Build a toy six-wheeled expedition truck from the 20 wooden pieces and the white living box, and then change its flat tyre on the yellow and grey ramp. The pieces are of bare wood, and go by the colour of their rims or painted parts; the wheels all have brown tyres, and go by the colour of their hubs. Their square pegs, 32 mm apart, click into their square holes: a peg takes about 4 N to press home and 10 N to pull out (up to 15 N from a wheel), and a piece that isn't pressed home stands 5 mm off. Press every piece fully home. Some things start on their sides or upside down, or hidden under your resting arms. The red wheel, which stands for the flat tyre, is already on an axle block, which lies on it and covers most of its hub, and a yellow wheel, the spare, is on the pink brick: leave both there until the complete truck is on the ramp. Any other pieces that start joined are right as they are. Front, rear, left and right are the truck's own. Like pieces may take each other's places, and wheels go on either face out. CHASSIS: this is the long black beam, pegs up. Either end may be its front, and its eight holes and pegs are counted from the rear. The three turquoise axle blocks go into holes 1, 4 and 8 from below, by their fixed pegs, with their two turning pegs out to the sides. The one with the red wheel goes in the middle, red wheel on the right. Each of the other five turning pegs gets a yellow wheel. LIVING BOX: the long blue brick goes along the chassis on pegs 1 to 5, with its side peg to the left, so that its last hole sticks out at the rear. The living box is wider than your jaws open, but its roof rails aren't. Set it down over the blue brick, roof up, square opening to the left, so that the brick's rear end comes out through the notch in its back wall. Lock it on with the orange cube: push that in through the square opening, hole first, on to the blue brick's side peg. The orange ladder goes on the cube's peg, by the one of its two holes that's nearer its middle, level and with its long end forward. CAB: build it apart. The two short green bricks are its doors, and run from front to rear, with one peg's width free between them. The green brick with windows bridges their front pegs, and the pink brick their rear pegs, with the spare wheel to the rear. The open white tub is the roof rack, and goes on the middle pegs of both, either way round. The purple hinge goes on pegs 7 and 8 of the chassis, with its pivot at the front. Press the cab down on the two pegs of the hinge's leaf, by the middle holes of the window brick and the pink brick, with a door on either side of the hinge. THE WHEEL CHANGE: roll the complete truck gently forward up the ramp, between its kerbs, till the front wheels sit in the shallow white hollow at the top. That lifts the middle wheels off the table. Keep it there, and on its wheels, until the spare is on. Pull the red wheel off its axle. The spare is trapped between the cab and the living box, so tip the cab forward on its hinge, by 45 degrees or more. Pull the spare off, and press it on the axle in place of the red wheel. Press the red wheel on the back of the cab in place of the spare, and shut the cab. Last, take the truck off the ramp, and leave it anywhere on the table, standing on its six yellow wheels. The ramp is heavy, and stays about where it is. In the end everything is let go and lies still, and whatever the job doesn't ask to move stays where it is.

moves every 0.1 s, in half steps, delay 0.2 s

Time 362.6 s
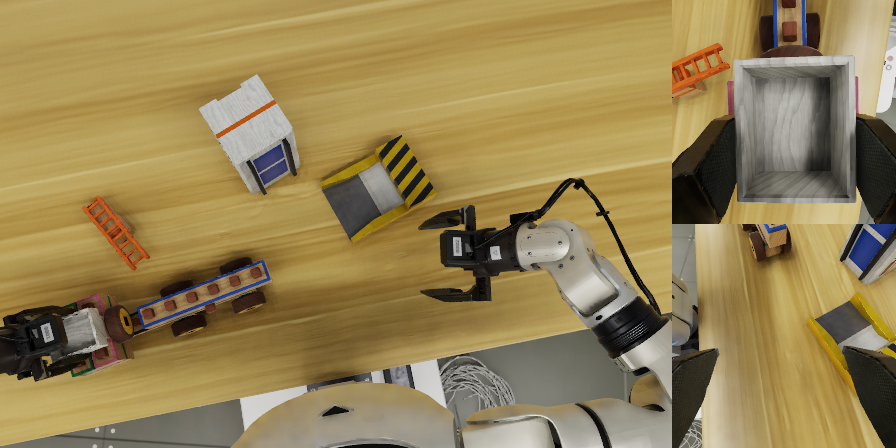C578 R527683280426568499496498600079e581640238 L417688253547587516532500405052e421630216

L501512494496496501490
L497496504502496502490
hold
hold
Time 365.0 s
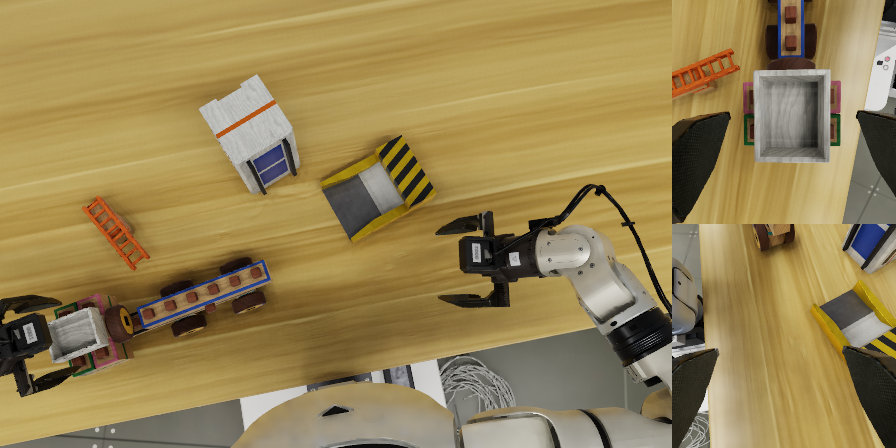C578 R533683278427568499496498600079e582637235 L417677254545588517534501406080e422622213

R500496502 L555484543506528530500
L558494548508530532500
L554496549510530534500
L554498549510530534500
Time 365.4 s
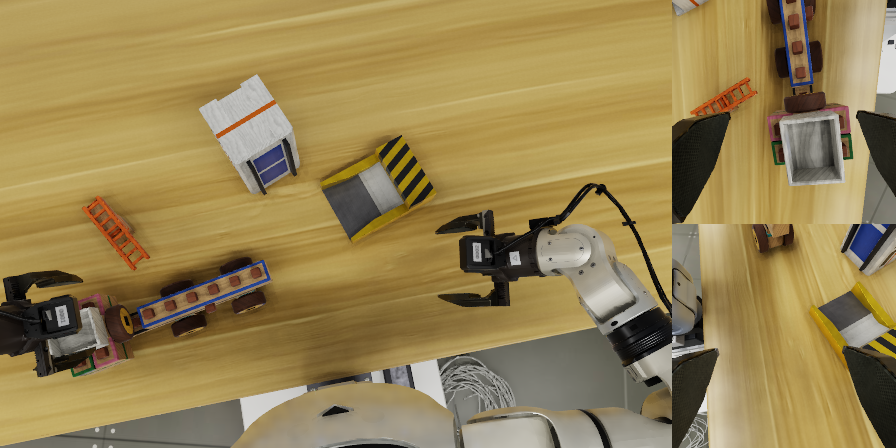C578 R533683279427568499496498600079e582637235 L425673259535593514519508402080e423618212

L551498551512530535500
L551500551511528537500
L549502550511528537500
L547504552513528537500
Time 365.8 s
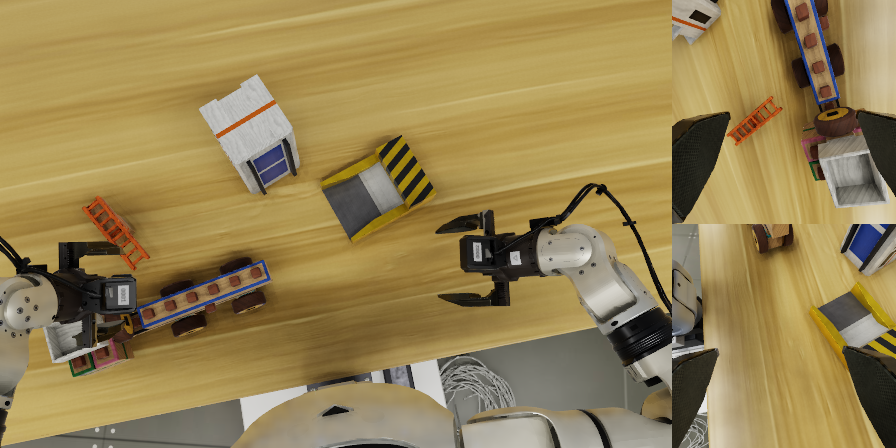C578 R533683279427568499497498600079e582637235 L436673268519597515499515401080e422621216

L545506551513528537500
L545512549511528537500
L545514551513528537500
L545516551513526537500
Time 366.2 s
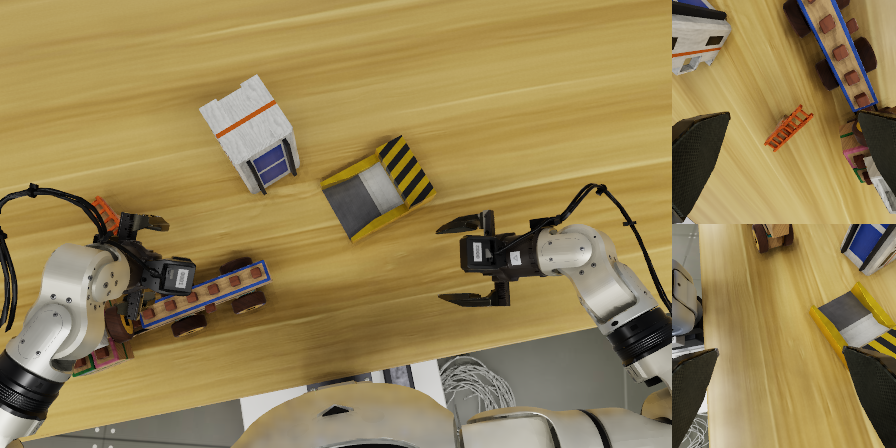C578 R533683279427568499497498600079e582637235 L446674276503598518477518404080e422628227

L545518551514526535500
L547520554514528535500
L547522554514528535500e551498575
L546524556516528536500e557494572
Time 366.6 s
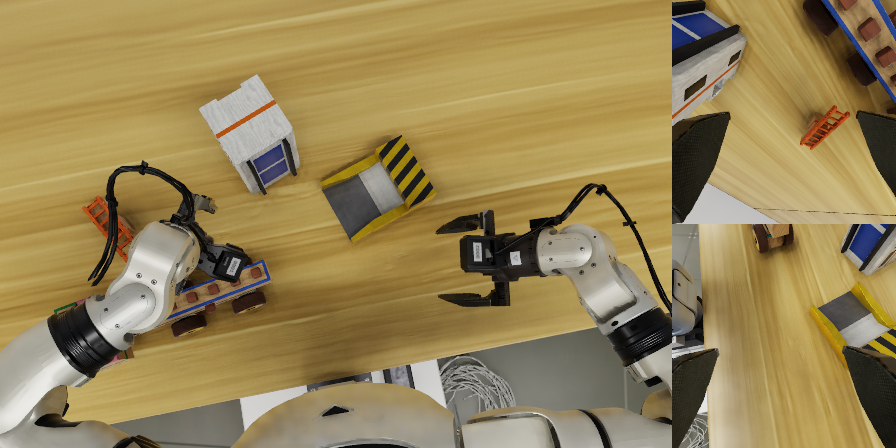C578 R533683279427568499497498600079e582637235 L456679285486596525455516412080e429633243

L547530554514528535500
L549538552514528535500
L550532558516530534500
L531516543514520523500
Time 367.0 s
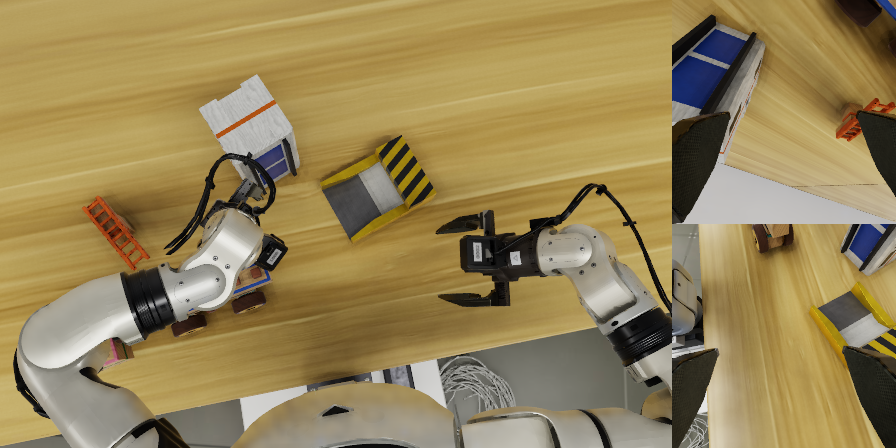C578 R533683279427568499497498600079e582637235 L465686293472590533438509422080e438635254

L529514542514520521500e550494528
L533514541514520521500e556494527
L540520538510522520500
L519512526508512514500
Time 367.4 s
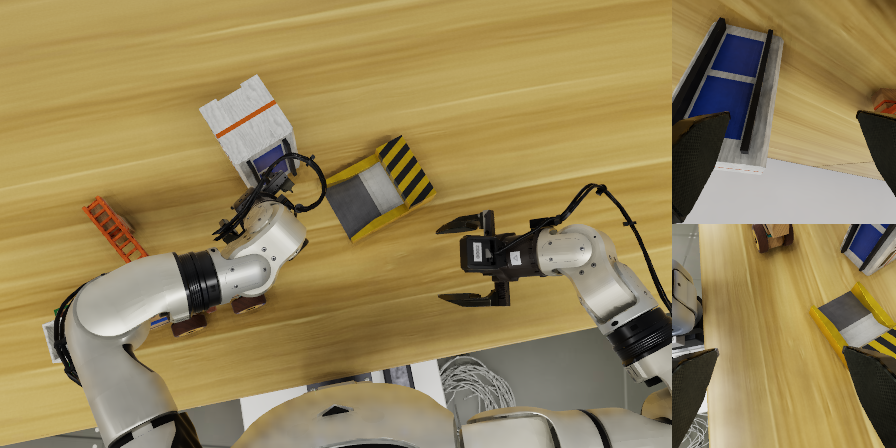C578 R533683279427568499497498600079e582637235 L470690299466585541429505430080e447636259

L519506526508512512500
L524504525508512512500
L526504525508514512500
L520502522508512510500
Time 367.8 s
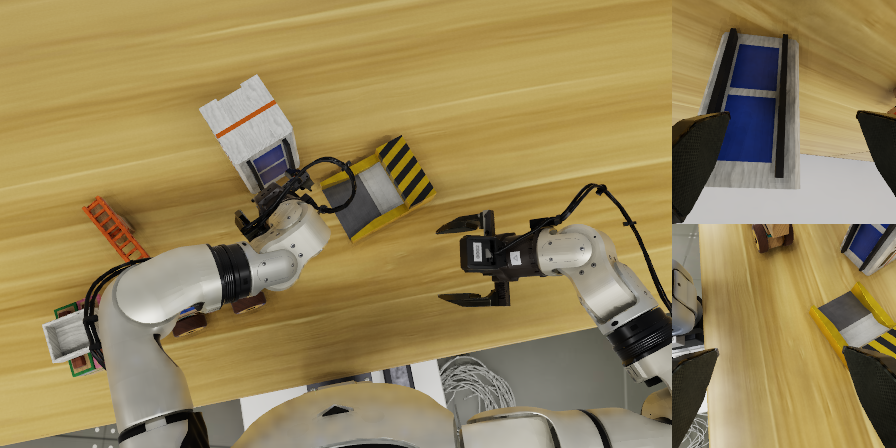C578 R533683279427568499497498600079e582637235 L474694302462580545423499436080e454638262

L519502520509512508500
L521502518507512507500
L521500518507512507500
L521500518507512507500
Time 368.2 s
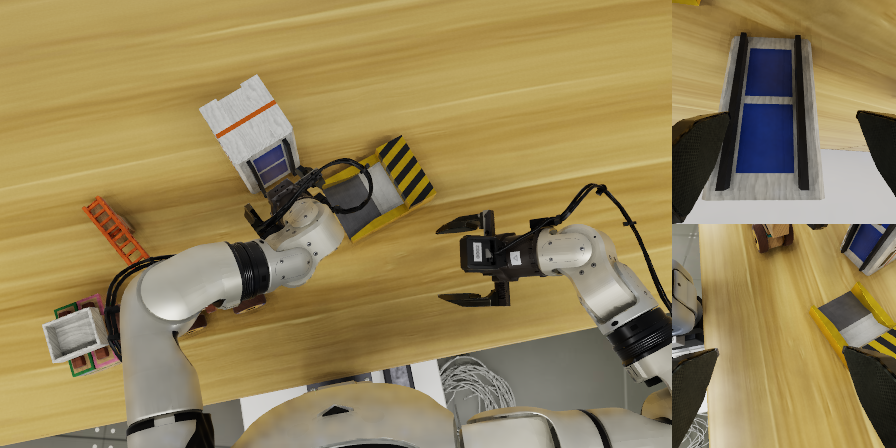C578 R533683279427568499497498600079e582637235 L476696304460578548421497438080e458639263

L517500518507510505500
L514496513506508503500
L512494510506508503500
L513492509506508501500
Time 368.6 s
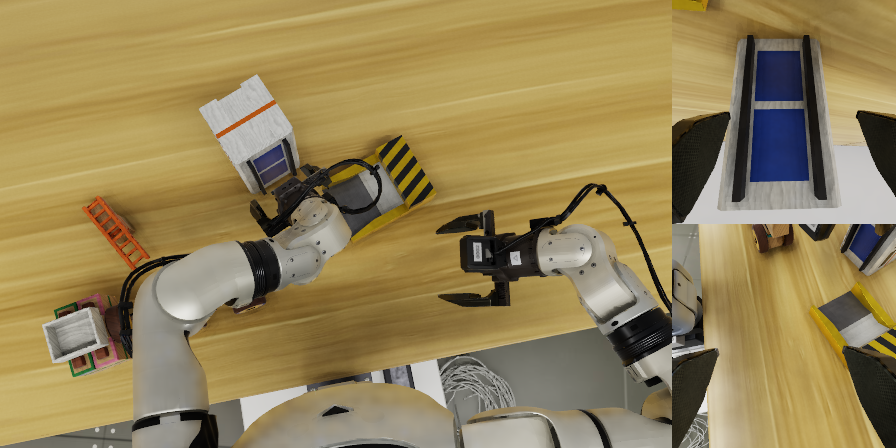C578 R533683279427568499497498600079e582637235 L477697306459577549420495440080e461640263

L513492509506506501500
L513492509506506501500
L513492509506506501500
L509492506504506501500
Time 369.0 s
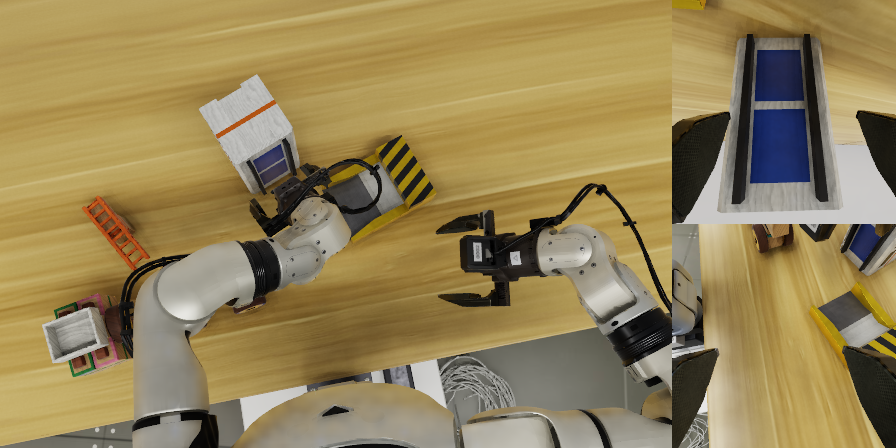C578 R533683279427568499497498600079e582637235 L477698306459576550419495441080e461640263

L505494505
L504496503
hold
hold
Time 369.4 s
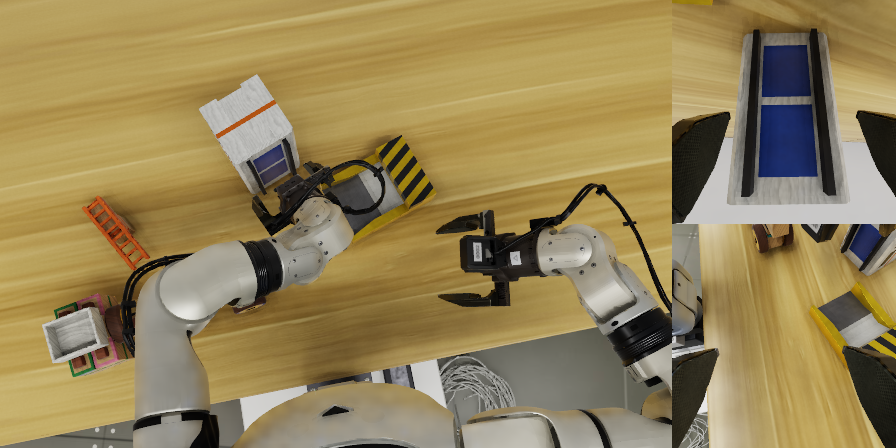C578 R533683279427568499497498600079e582637235 L478697307460575552418496443080e462641263

hold
L495512513500502498500
L491524525503502496500
L487526524
L486524518
L487524514
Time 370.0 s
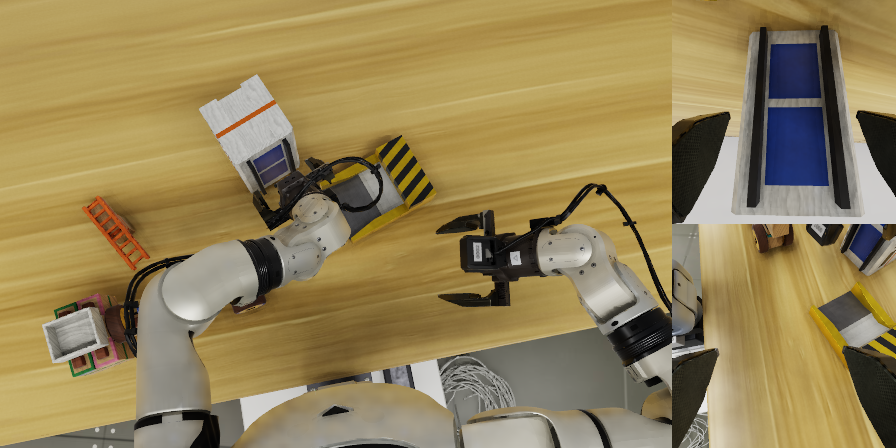C578 R533683279427568499497498600079e582637235 L478699310462575554417498444080e462642262

L486524510498500500500
L489516506
L491514504
L491516504
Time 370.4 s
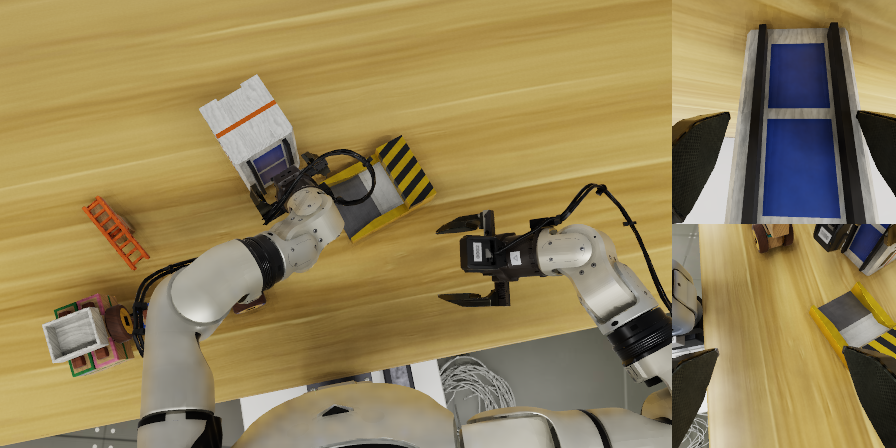C578 R533683279427568499497498600079e582637235 L477702313463574555416499445080e464644262

L491518504
L489518504
L489516504
L492512500
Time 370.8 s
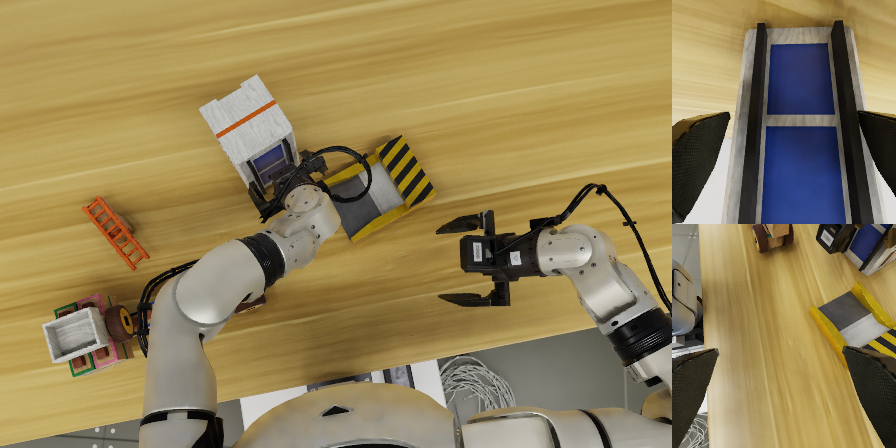C578 R533683279427568499497498600079e582637235 L476704314463574556416499445080e465645261

L494508499
L494506497
L494506497
L496506497
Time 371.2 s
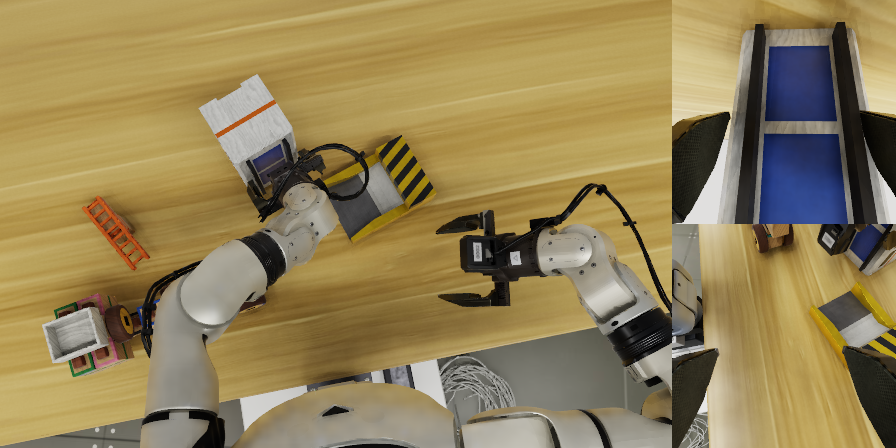C578 R533683279427568499497498600079e582637235 L475705315463575555416499445080e465646261

L494506497
L496504497
L498502498
hold
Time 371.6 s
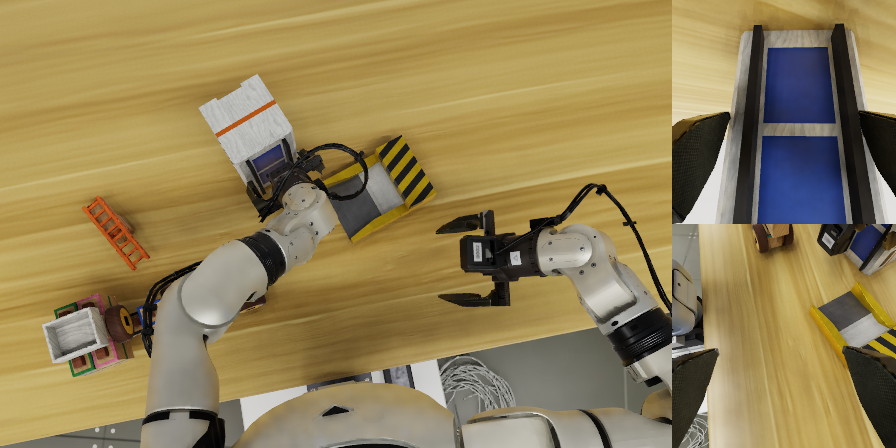C578 R533683279427568499497498600079e582637235 L475705315462575555417498445080e465646261

hold
L500502498500500500460
L498500500500500500460
L500500500500500500460
L502500500500500500460
